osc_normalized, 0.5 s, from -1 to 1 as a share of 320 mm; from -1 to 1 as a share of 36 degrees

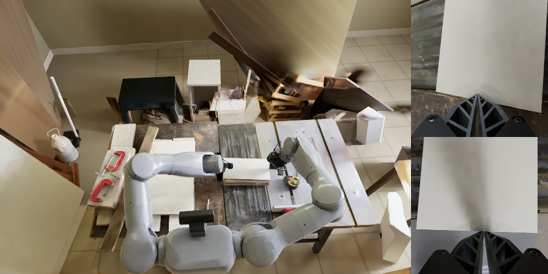R 424 -383 74, 11 28 -95, 99 -6 9, 0. L 443 -130 77, 39 -29 -87, -91 2 -41, 0. Camera -184 -30 1271, 57 -2 -82, -6 -100 -2

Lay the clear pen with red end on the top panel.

[-0.008, -0.048, 0.065, -0.015, 0.003, -0.012, 1.00, 0.012, 0.055, 0.071, 0.015, -0.004, 0.017, 1.00]
